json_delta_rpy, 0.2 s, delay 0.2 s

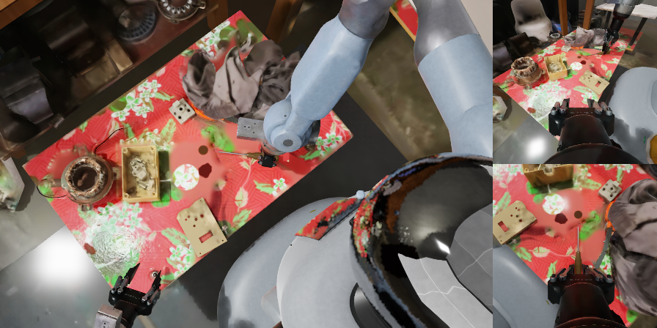R 323 -87 13, 10 9 -99, 69 -72 1, 21. L 265 284 89, 37 -55 -75, -83 -56 -1, 49. Camera 113 129 1287, 17 -13 -98, -62 -78 0

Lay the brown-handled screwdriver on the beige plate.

{"right": {"position": {"x": -1.1, "y": 2.6, "z": 9.3}, "grip": 0.00}, "left": {"grip": 0.48}}
